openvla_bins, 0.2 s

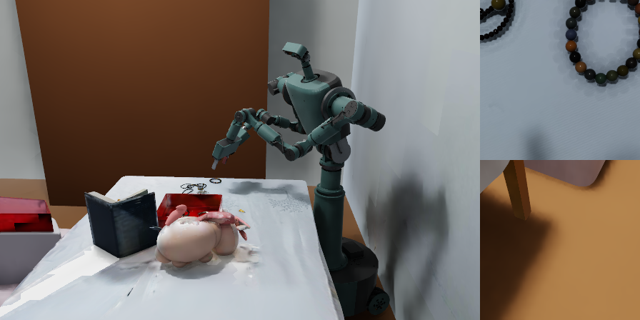R -85 -72 2386, -73 68 -3, -36 -34 87, 86. L -100 19 2060, -36 77 53, 55 -29 79, 76. Camera 837, 0 -94 -34

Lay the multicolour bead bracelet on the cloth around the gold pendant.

128 128 128 128 128 128 255 120 126 154 128 132 131 226
